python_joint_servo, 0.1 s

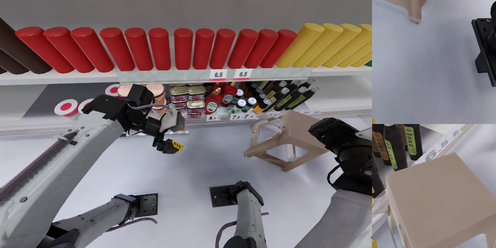R joints -57 48 63 -41 -1 -1, 155 -464 305, 51 -74 -43, -82 -57 0, 73. L joints -20 85 76 -68 58 66, 220 2 215, -17 -84 -52, -98 12 13, 71. Camera 77 11 572, 48 -8 -87, -9 -100 4
right.servo_j([-1.000, 0.840, 1.104, -0.715, -0.023, -0.019])
right.gripper.move(0.073)
left.servo_j([-0.345, 1.479, 1.322, -1.192, 1.016, 1.155])
left.gripper.move(0.071)

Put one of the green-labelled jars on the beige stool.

right.servo_j([-1.002, 0.839, 1.103, -0.714, -0.024, -0.019])
right.gripper.move(0.072)
left.servo_j([-0.396, 1.529, 1.372, -1.198, 1.090, 1.266])
left.gripper.move(0.070)
